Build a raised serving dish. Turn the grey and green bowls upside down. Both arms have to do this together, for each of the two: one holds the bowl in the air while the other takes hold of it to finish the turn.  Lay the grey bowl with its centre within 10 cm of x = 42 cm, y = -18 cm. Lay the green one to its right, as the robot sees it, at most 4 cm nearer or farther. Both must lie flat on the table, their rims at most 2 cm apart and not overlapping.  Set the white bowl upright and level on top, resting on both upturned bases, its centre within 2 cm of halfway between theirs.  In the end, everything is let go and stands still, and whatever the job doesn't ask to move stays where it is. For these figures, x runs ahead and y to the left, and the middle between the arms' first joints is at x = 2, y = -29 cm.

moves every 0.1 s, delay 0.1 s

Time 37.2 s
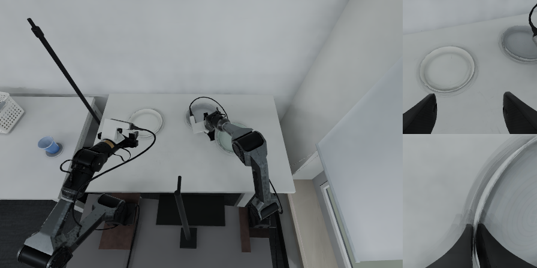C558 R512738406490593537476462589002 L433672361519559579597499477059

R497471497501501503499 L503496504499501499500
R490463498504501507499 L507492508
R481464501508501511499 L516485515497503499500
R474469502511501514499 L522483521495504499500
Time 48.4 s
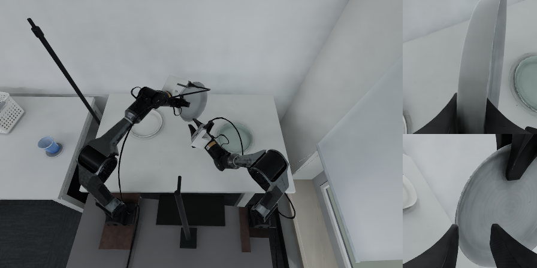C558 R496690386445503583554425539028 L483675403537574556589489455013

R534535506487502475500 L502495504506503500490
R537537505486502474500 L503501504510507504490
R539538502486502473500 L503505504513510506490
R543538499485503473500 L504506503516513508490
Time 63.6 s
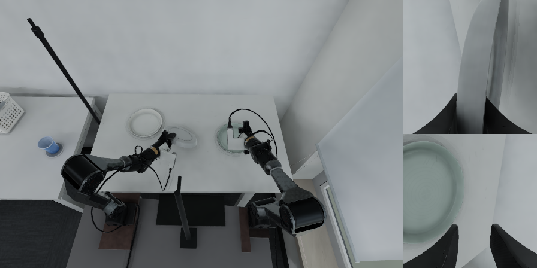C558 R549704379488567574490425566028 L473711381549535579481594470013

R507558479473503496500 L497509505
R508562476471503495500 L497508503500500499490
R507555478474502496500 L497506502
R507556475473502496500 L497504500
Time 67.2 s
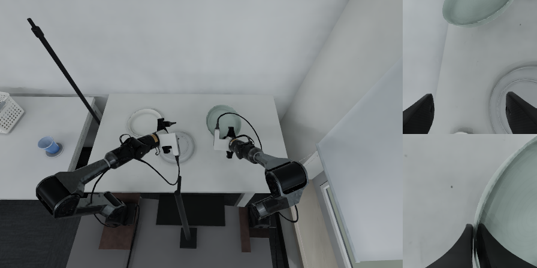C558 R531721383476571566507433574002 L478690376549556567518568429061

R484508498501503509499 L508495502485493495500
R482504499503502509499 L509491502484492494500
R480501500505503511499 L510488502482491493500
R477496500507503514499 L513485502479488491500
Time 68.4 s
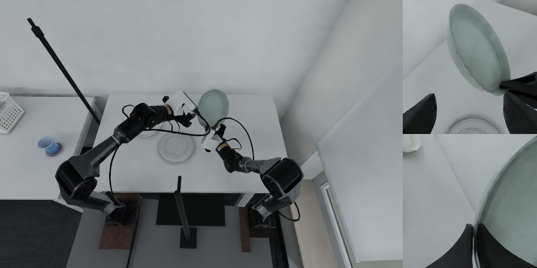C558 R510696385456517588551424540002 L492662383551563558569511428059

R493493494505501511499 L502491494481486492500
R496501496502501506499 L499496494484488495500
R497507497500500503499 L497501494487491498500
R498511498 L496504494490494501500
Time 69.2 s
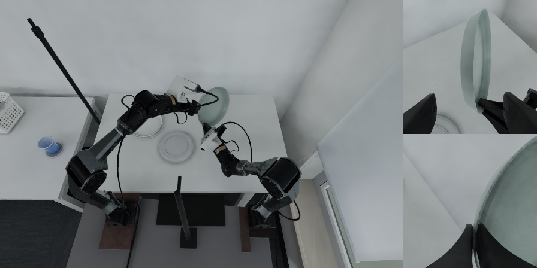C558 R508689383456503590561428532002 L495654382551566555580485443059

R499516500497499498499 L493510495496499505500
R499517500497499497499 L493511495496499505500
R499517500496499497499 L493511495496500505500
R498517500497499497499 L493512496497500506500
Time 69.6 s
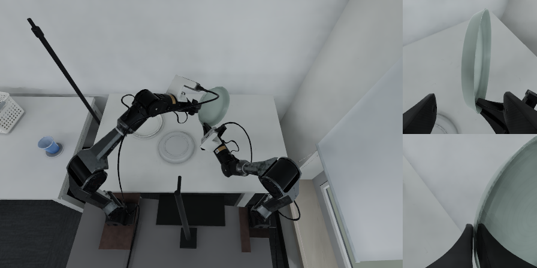C558 R508689383456503590562428532002 L496654382551567554581484443059

R498517500497499496499 L493512496497500506500
R499516500497499496499 L492511496497500506500
R499516500497499496499 L493512496497500506500
R498516500497499496499 L493512496497500506500
R498516500497499496499 L493511496497500506500
R499516500497499496499 L492511496497500506500
R498516500497499496499 L492511496497500506500
R498516500497499496499 L492511496497500506500
R498516500497499496499 L496516501496500507500
R498516500497499497499 L499520506495501509500
R498516500497499497499 L506527513495501508500
R499513500497499497499 L510531518496502508500
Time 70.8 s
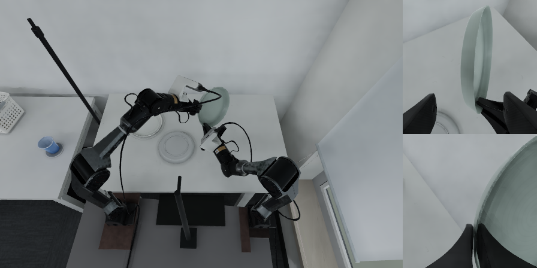C558 R508691383456504590561428533002 L497657384549570552581486444059

R499511499498499498499 L511533519497501506500
R499510500498500498499 L511530519498501504500
R500510500498500498499 L509523516499500502495
R499510500498500498499 L507518514500500501495
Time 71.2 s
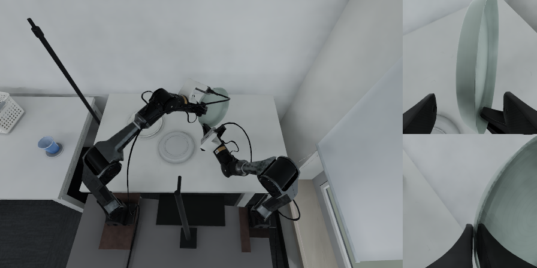C558 R508691383456504590561428533002 L502667389546574550581488443058

R499510500498500498499 L503512510
R499510500498500498499 L500507506
R499510500498500498499 L496503502500500501486
R499510500498499498499 L494501500500500501486
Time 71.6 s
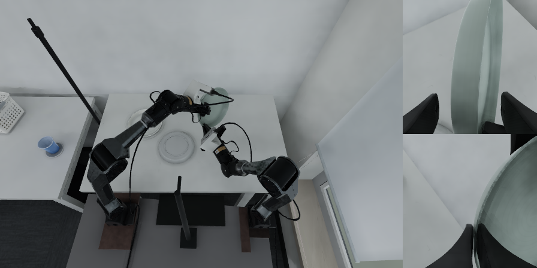C558 R507691383456505590561428533002 L506672393546573550581488443048

R500508500 L493500499499500502493
R500505500 L493500499
R500503500 L493500498
R501503500 L492500498
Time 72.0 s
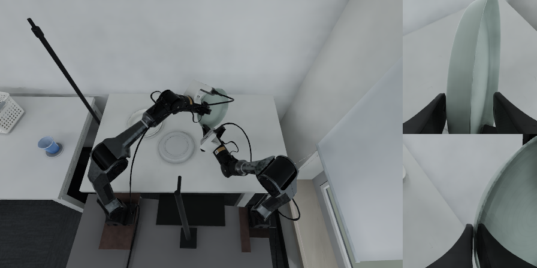C558 R507693383456506590560428534002 L506672393546573550581488443041

R501504500 L492500497499500502460
R501503500 L492499497499500502460
R500503500 L492499497499500502476
R500504500 L495499494499501502488
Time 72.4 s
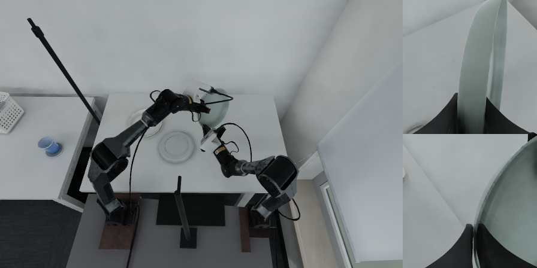C558 R508692383456505590560428534002 L505672394546573551582488444013

R500504500 L495499494499501502488
R500504500 L494499494499501502488
R500504500 L494499494
R500503500 L495499494
R500503500499500499527 L494499495
R500503500499500499527 L495499494
R500503500499500499518 L495499494
R500503500 L494497494
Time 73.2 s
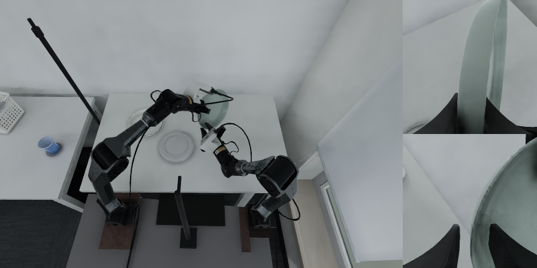C558 R508692383456505590560428534028 L505673394545574550582488444013

R500503500 L494496494
R500503500 L494495494
R500503500 L494495495
R504503491 L495495494
R508502483 L495495494
R521501477499502500500 L494495495
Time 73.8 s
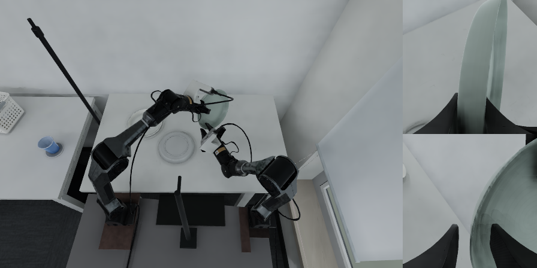C558 R508693381455507589559427535028 L505673394545574550582488444013

R531497477500505501500 L494495494
R539496491501508501507 L496496494501502501490
R541497505501511501507 L498497494502504502490
R539498513501511501500 L499497493503505502490
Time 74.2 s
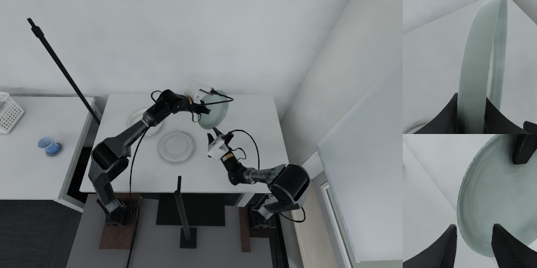C558 R517692376461506592561427531032 L505674394545574550582489444013

R539498515500511501506 L503497493505508502490
R540499515500511501506 L506499492507510502490
R541500515500511501500 L508499492508511503490
R528503510499507501500 L505496492506508502490
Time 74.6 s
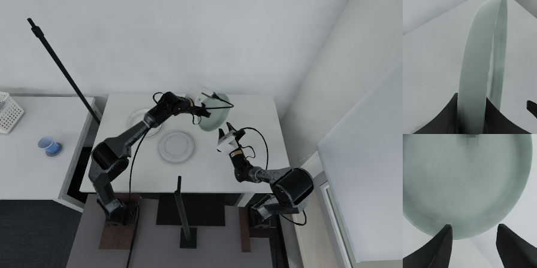C558 R531690382474503597566427520039 L507677393546574549577494437013

R528503508499507501506 L505495492507509501490
R533502508499508501506 L506497492508510502490
R541502510499510501500 L508498491510513503490
R530502507499507501500 L505494491508510501490
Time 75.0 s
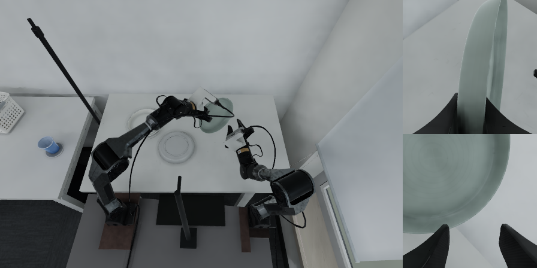C558 R544689386486502599568427511045 L510680392549573548569502428013

R529503508499508501505 L505494491509510501490
R533503510499509501505 L506494491510510501490
R539502513499512501500 L507494490511512502490
R538501520499512501500 L508493489512512502490
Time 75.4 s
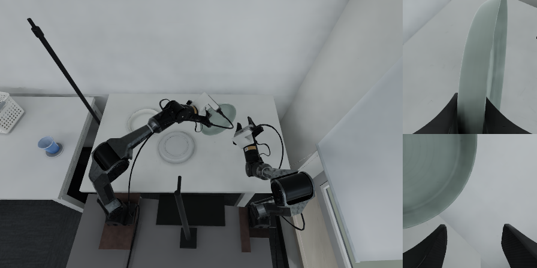C558 R554688388494501600568427504049 L512684391551571548561509422013

R536501526499513501500 L507492489513512501490
R536501530499513501500 L507492489513512501490
R524504521498509501500 L504488492509509500490
R526504520499509501500 L503488492509508500490
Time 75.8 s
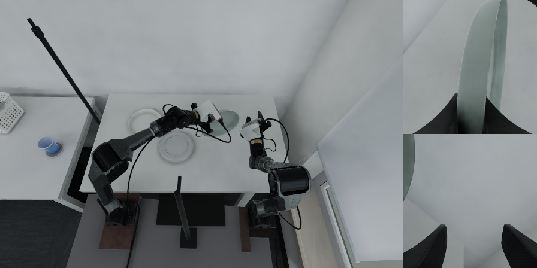C558 R566687396508499600568427494049 L516687388555569548548521415013

R530504523499511501500 L503489491510508500490
R536503528499513501500 L505492490512510501490
R527502520500510501500 L503490491510508500490
R529504519499510501500 L503489492511508500490
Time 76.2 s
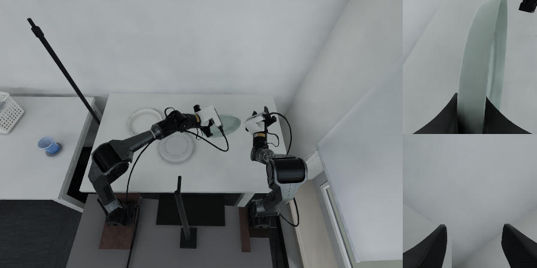C558 R575687403520499598567427486049 L518690387557567548539530413013

R532506520499511501500 L503489491512508500490
R537504523499512501500 L503490490513510501490
R539506522499512501500 L504493489516511502490
R539507520499512501500 L504495488518513503490
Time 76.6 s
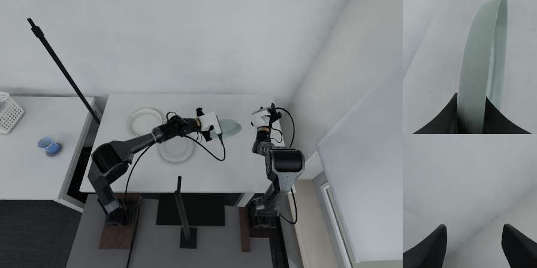C558 R586689410531500595565427479049 L519693385559564549528541413013

R530506515499509501500 L503496488520513504490
R522504510499507501500 L502495488521513504490
R514498504501504501500 L500494489521512504490
R509492501503503501500 L499494489522511505490
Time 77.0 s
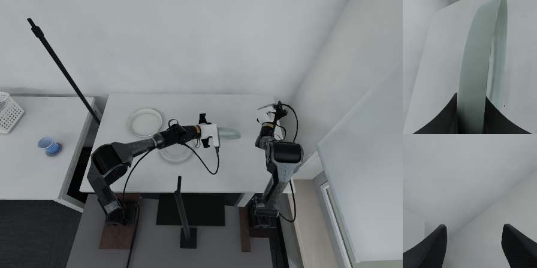C558 R593692414538501593563426475049 L521698381562560551512557419013

R505491499503502501500 L497494490522510505490
R503492499503502501500 L496494490522510506490
R503492499503502501500 L494494490523510507490
R503492500 L493494490523509507490
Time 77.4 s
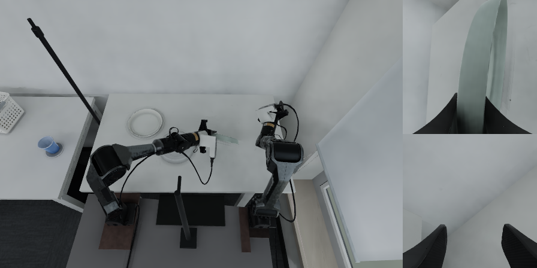C558 R594691414539500592563427473049 L520703377565554554493575434013

R502493500 L492494491523507507490
R501493500 L491493493521506506490
R501493500 L493490496516504504490
R501494500 L493489497514503503490
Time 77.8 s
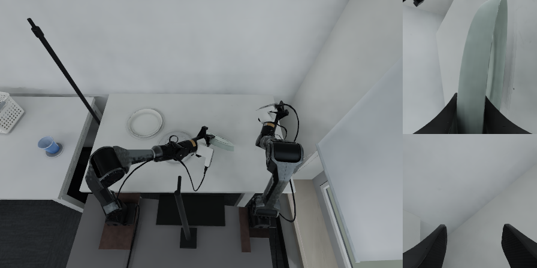C558 R595691414540500592563427473049 L518706374565549558479585451013

R501494500 L493488496513503502490
R501494500 L493489496513503503490
R501494500 L495488497509502501490
R501493500 L495488497509502501490
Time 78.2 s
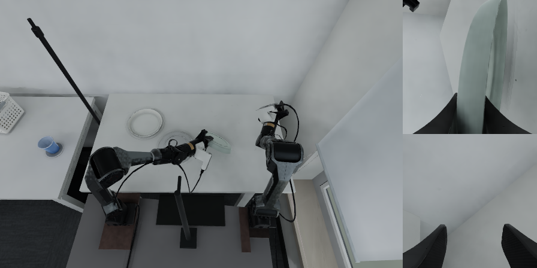C558 R595691414540500592563427473049 L516707374565546560474588461013

R500494500 L493489497510502501490
R500495500 L494489497509502501490
R500496500 L495489497508502501490
R499495500 L497487498506501499490
